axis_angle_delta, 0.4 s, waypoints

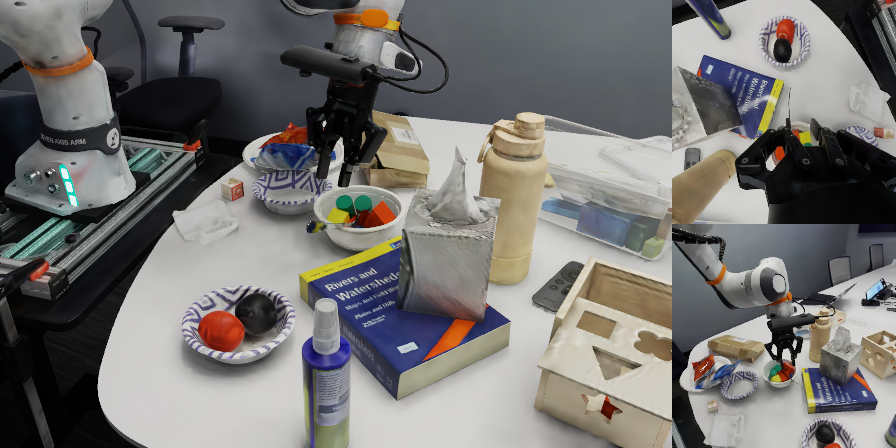R 447 -14 152, -13 -32 -94, -92 40 0, 40. Camera 689 -820 577, -24 82 -52, 96 28 0

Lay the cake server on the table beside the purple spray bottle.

position: 0.7 0.5 -0.5; rotation: -0.06 -0.01 1.00 1.6; gripper: 4.0
